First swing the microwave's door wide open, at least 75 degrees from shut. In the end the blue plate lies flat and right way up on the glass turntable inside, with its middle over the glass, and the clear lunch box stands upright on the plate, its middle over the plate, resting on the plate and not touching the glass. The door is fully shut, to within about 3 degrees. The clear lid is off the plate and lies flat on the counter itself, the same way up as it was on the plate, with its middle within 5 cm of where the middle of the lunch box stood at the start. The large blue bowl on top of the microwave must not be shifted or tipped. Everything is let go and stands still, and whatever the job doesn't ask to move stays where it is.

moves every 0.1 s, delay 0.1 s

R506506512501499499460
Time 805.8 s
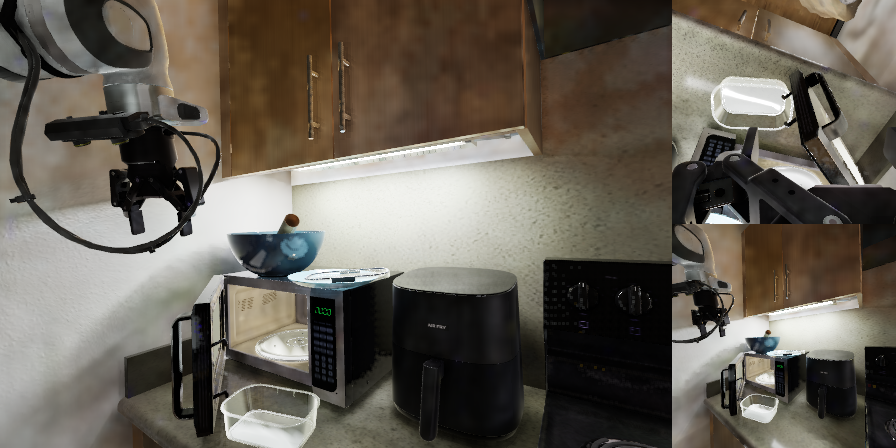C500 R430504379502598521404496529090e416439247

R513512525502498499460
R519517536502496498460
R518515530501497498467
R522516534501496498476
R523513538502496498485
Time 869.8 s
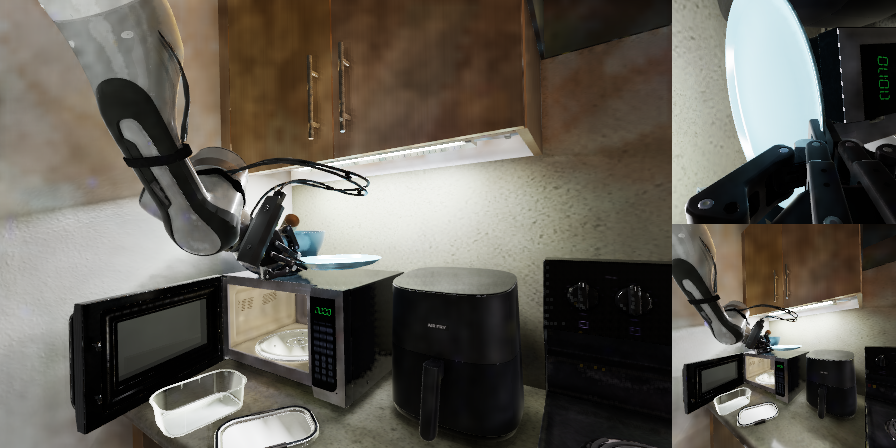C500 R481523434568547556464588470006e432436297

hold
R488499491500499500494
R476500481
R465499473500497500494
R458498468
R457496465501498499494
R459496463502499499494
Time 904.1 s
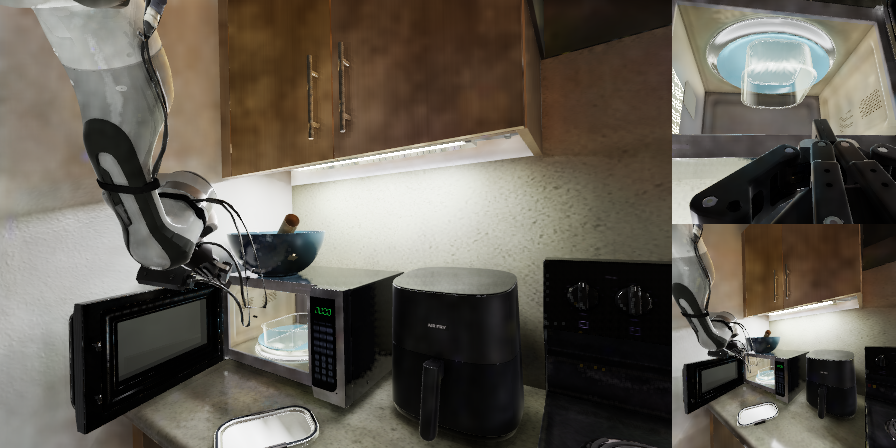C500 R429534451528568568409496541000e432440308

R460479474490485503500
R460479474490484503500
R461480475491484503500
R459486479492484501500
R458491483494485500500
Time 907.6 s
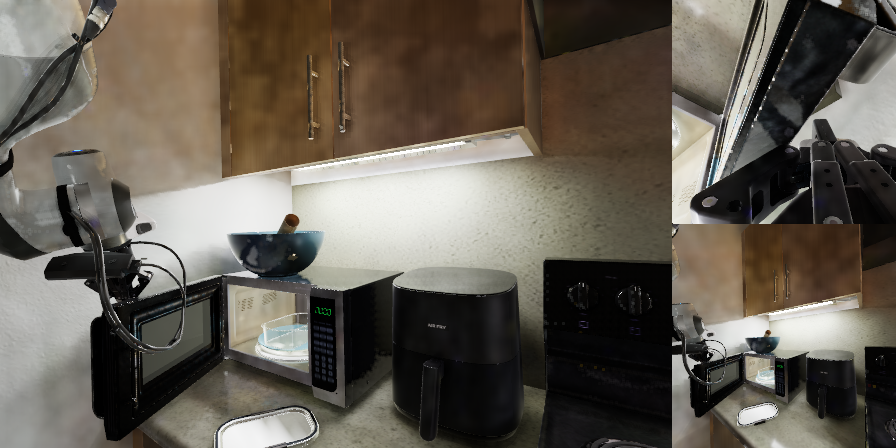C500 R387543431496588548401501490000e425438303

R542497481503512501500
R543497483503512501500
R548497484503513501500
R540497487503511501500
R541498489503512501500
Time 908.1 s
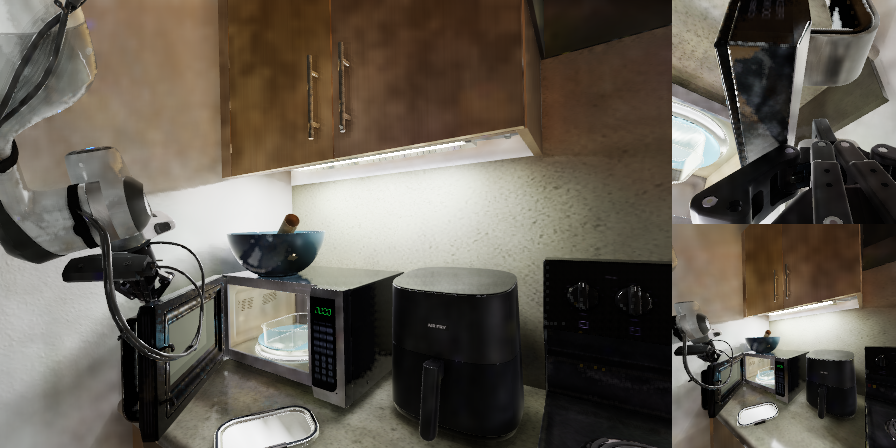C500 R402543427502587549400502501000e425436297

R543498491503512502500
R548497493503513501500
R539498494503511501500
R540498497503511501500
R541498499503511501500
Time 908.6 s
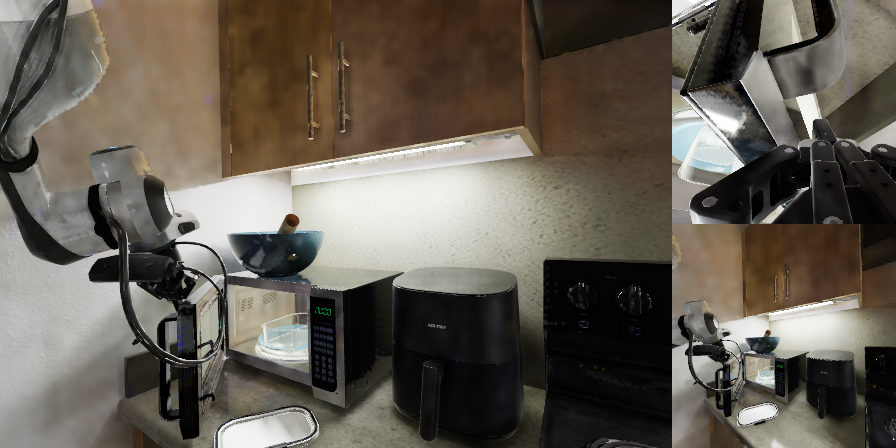C500 R416543427507587549401501512000e426435294

R546498502504512500500
R538497502504510500500
R539498505504511500500
R539498509503511501500
R543499513503512501500
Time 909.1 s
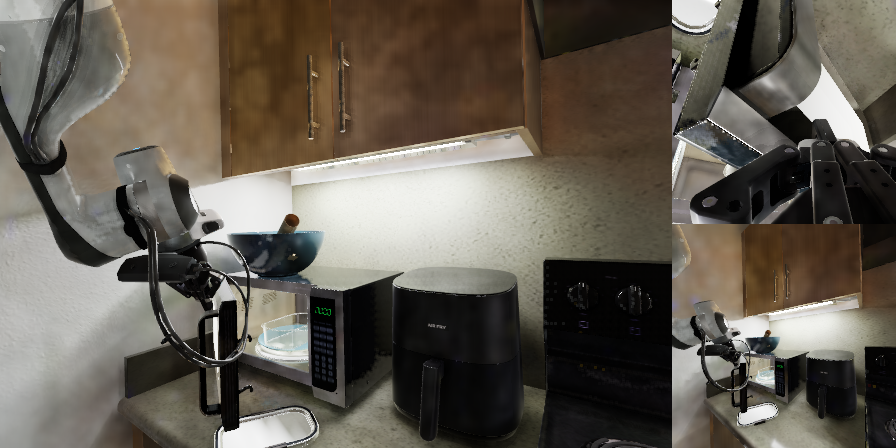C500 R431543427514586550403502523000e428435295

R535499514503510501500
R536501519503510501500
R537502522502511501500
R542502526502512501500
R534502523502510500500
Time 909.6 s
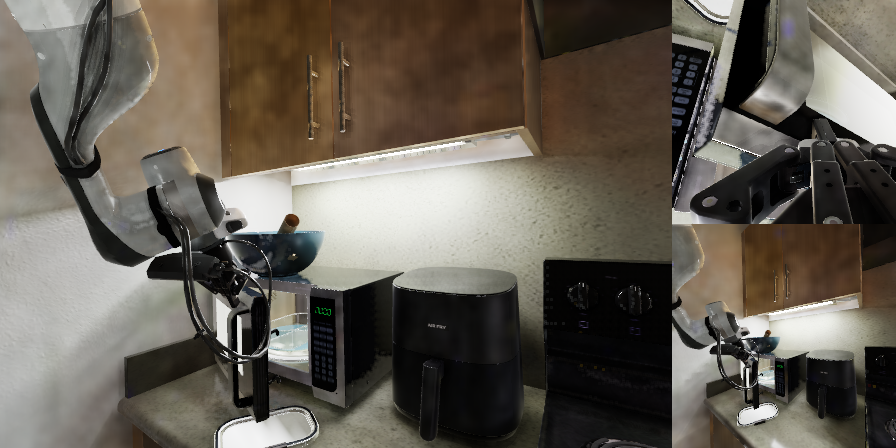C500 R444542431519585550406501534000e431436297

R536502526502511500500
R535503527501511500500
R536502528501511500500
R527502523501509500500
R524503522501508499500
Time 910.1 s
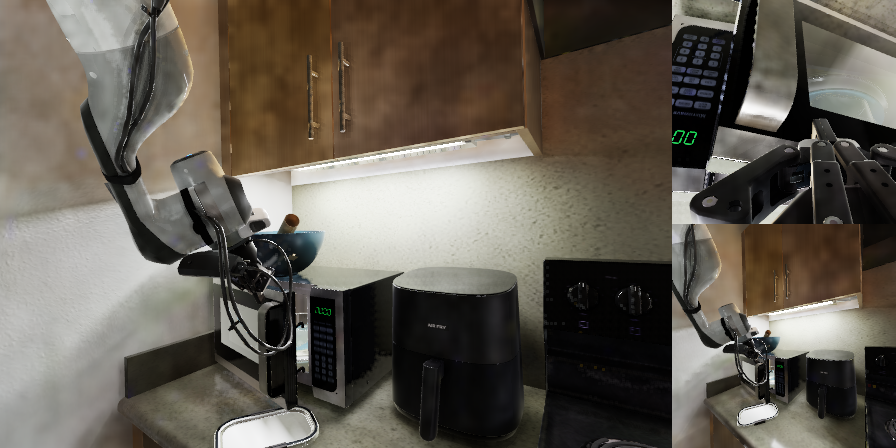C500 R458542439524584549411500545000e436438304

R521503520501508499500
R520503519501507499500
R515502515501506499500
R514503514501505499500
R512503512501505499500
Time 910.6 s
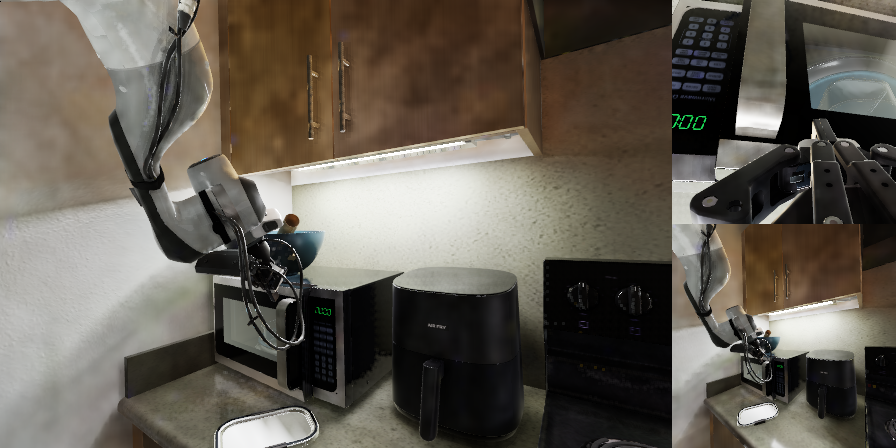C500 R463542444527583548413500549000e439441309

R512502511501505499500
R510502509501505499500
R509502509500505499500
R509502509500505499500
R510502510501505499500
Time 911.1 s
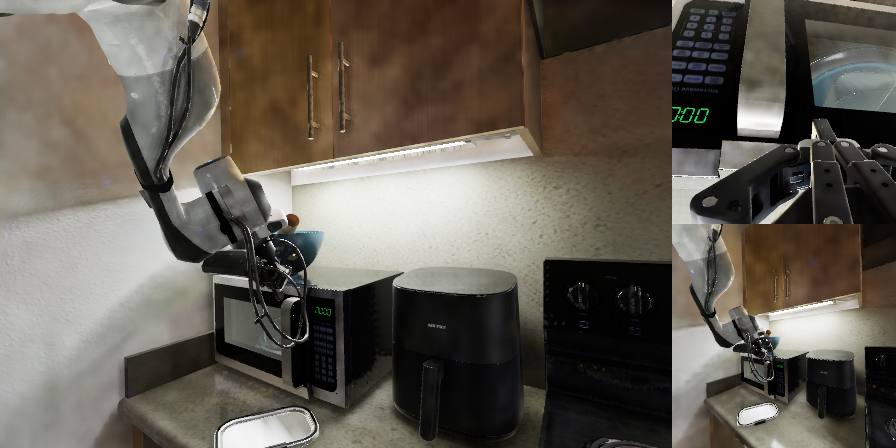C500 R466542446528583547414500551000e440442311

R509502509501504499500
R507503507501504499500
R505503505500503499500
R504503504500503499500
R503502504
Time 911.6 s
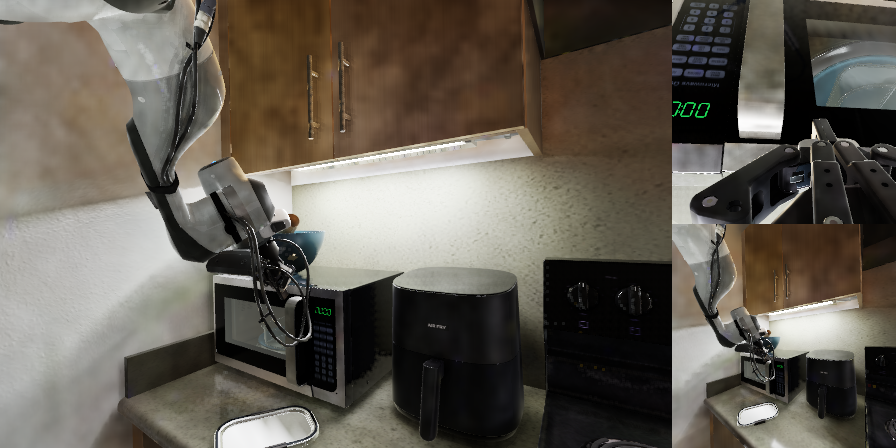C500 R467542448529583547415500553000e441442312

R503502503
R502502503
R501502502
hold
hold
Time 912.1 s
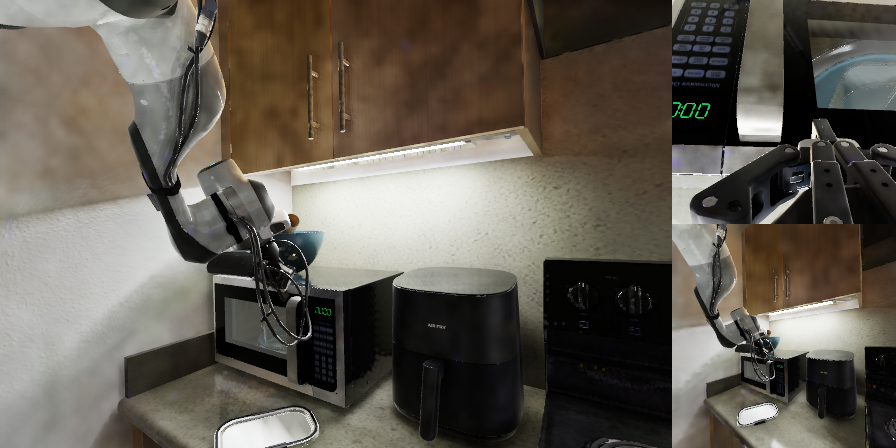C500 R468543448531583546416500555000e441443313

hold
hold
hold
R494493489500500500540
R486487478500500500540
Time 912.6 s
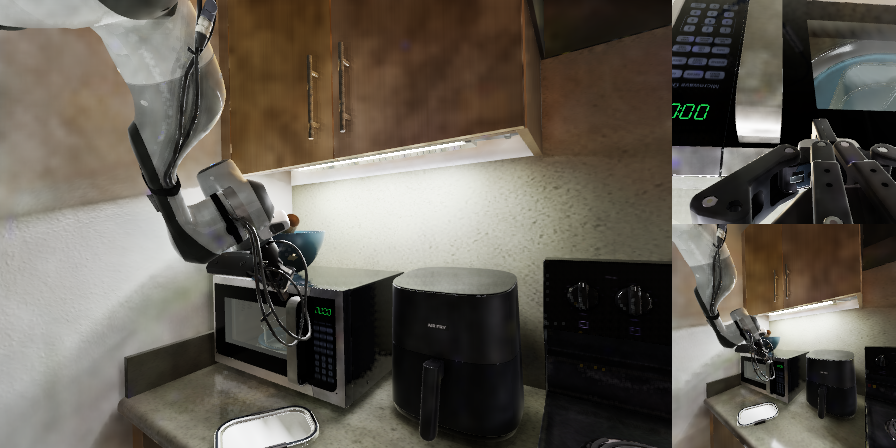C500 R468543448531583546416500555001e440443313

R481482470500500500540
R474478459500500500540
R470478452500500501540
R470480450499501501540
R477486456499501501540
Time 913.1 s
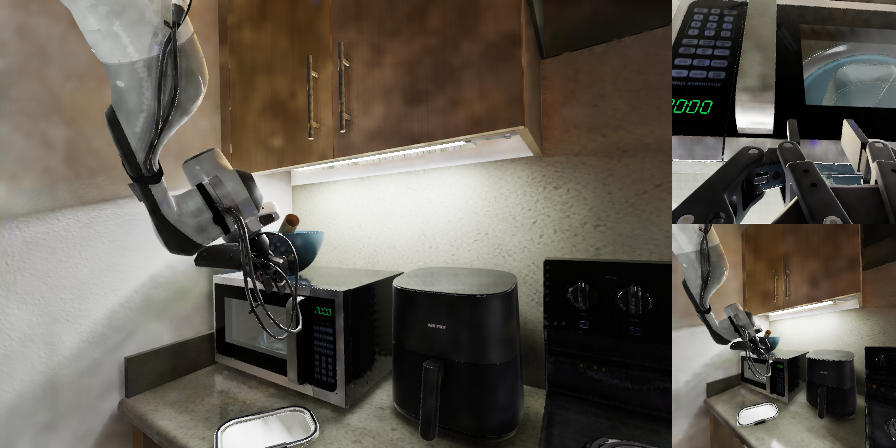C500 R463537443531582548416500554041e437439307

R480489459498501501540
R483492463498501501536
R483494466498500501527
R484494469498500501518
R486495472498499501509
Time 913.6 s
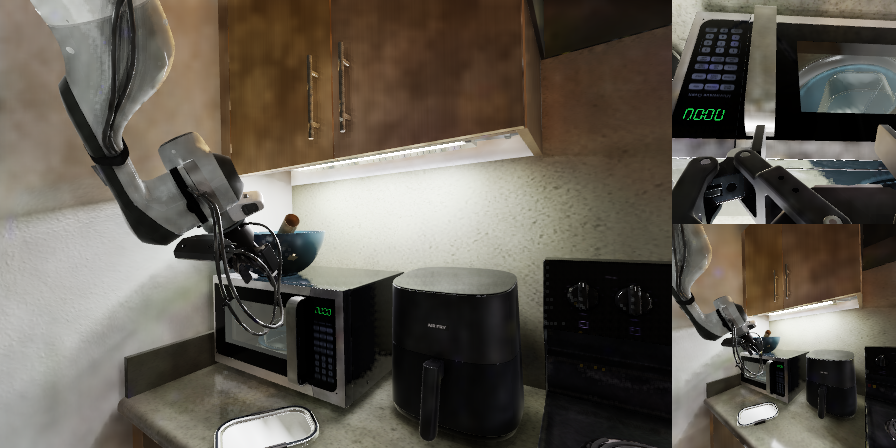C500 R457532434531582548417500555089e432436297

R488496474
R489497475
R489498476
R489498477
R490498478
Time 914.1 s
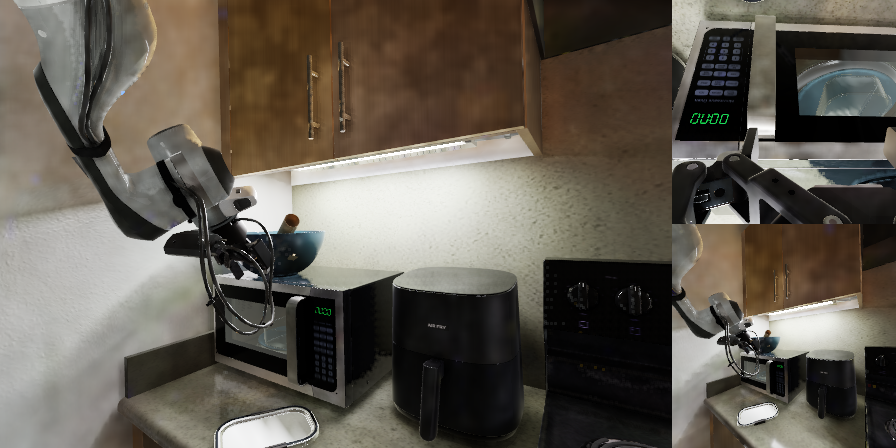C500 R455530431531582548417499556090e430435293

R491499480
R493500482
R494502484
R494502485
R495502486
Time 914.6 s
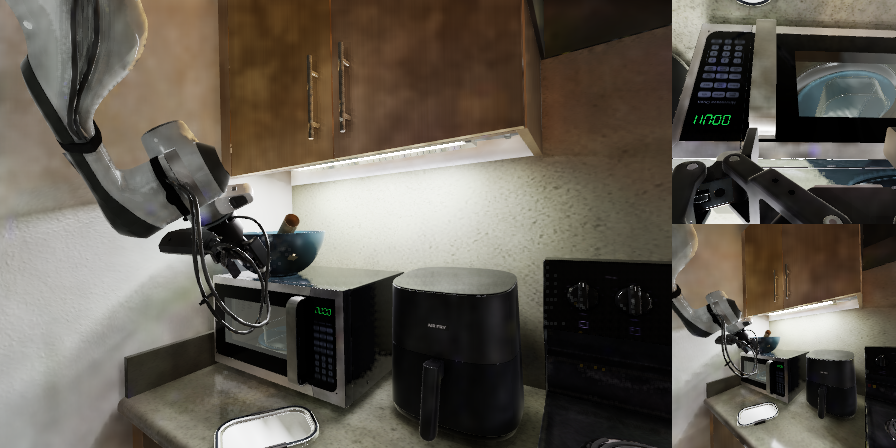C500 R454530429531582548417499556090e429434291

R495502486
R496501488
R497500491
R500499495
R502500498
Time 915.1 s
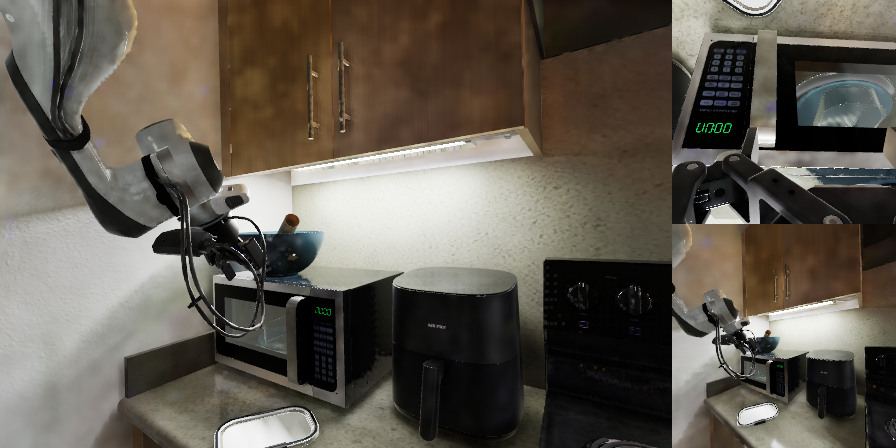C500 R452530426530583546416500554090e428434289

R503500501
R502501502
R501501503
R500501503
R499501503
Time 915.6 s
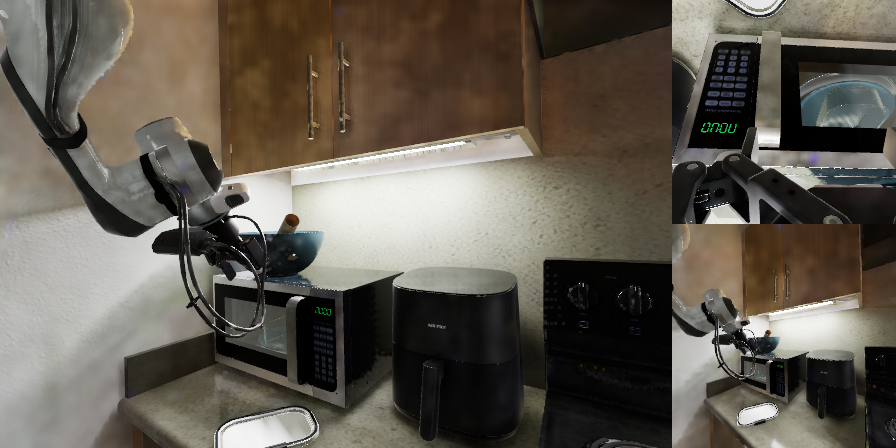C500 R452530425531583546416501555090e427434288

R499501503
R499501503
R499501503
R500501503
R500501503
R500500503
R500500503
R500499503
R500499503
R500499502
hold
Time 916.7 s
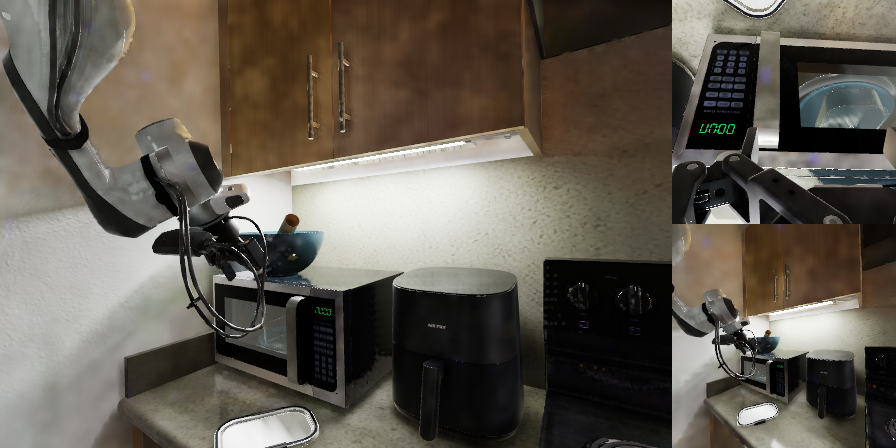C500 R452530426530583546416500555090e427434288

hold
hold
hold
hold
hold
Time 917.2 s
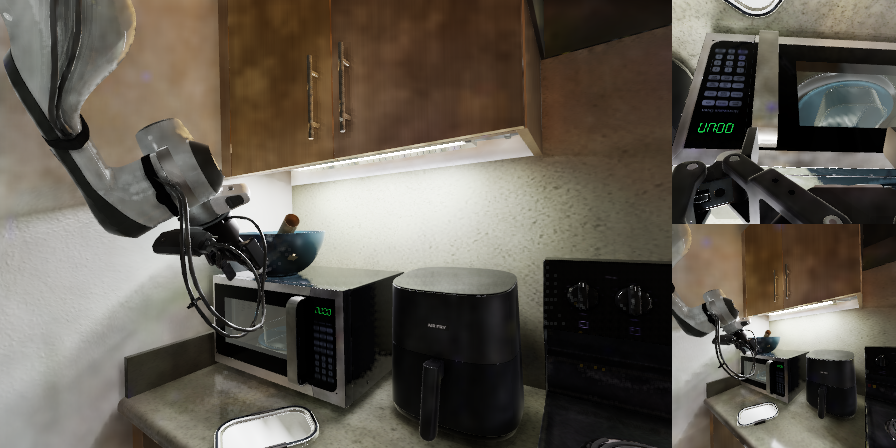C500 R452530426530583546416500554090e427434288

hold
hold
hold
hold
hold
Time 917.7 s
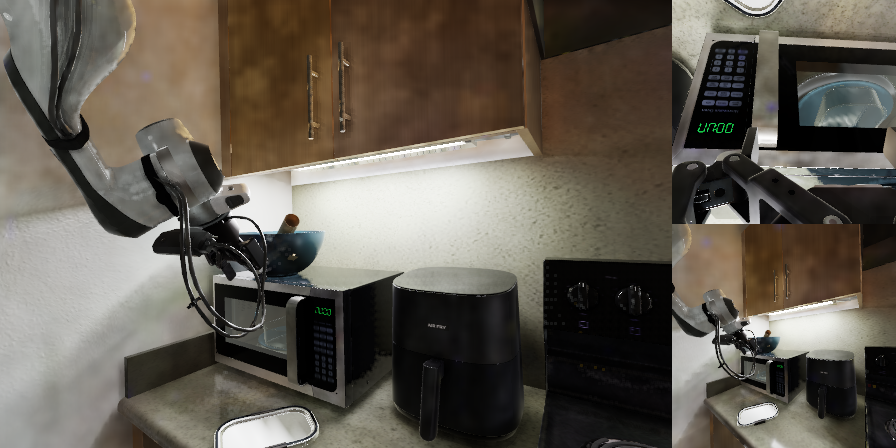C500 R452530426530583546416500554090e427434288

hold
hold
hold
hold
hold
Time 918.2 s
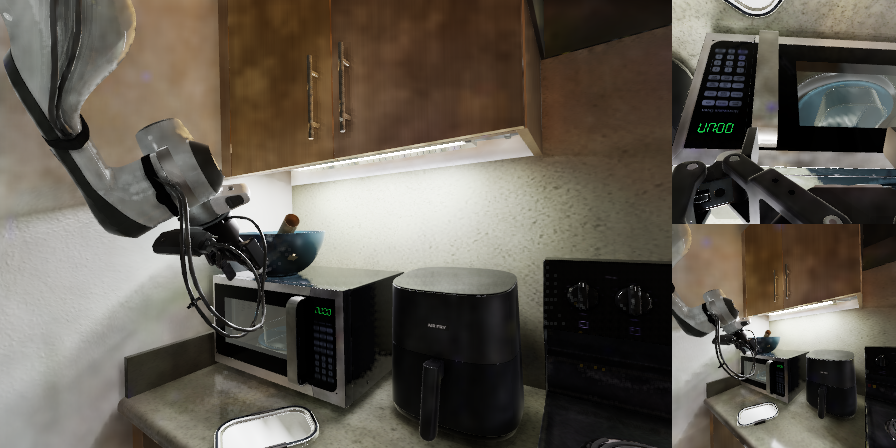C500 R452530426530583546416500554090e427434288

done
